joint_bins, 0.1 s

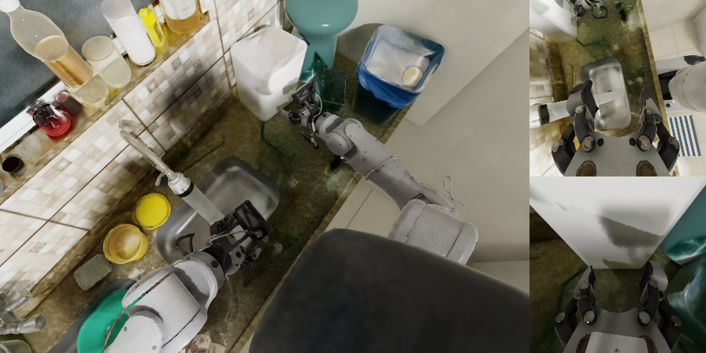R joints 81 53 -69 -107 -51 4 26, 478 -499 73, 93 -17 -32, -18 -98 0, 83. L joints 3 -52 -30 -122 0 -22 -66, 288 -49 280, 0 -70 -71, -96 18 -19, 76. Camera 209 -5 869, 21 -26 -94, -79 -61 0

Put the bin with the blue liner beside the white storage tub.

127 119 134 118 133 134 156 179 128 128 128 128 128 128 128 160
